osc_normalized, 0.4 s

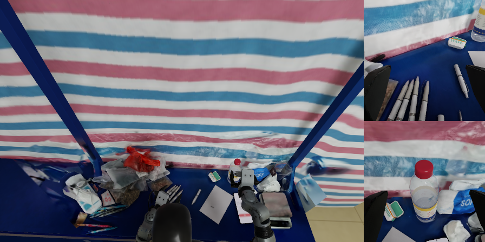R 324 -296 254, 92 -11 -38, -12 -99 -1, 81. L 295 29 135, 80 -56 -22, -57 -82 0, 82. Camera -93 -28 1095, 67 0 -74, -3 -100 -2

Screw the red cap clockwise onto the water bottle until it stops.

done
